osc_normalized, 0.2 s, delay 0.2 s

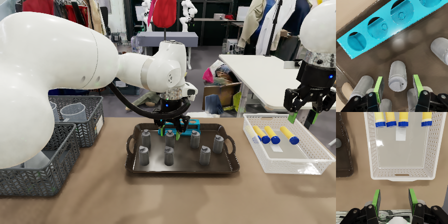R 498 -400 208, -1 1 -100, -1 -100 -1, 54. L 609 -5 63, -1 1 -100, -41 -91 0, 54. Camera -17 0 532, 86 0 -51, 1 -100 0

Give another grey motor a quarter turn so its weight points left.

[0.000, 0.000, 0.000, 0.000, 0.000, 0.000, -0.27, 0.001, -0.002, -0.002, 0.002, 0.004, 0.000, 0.79]
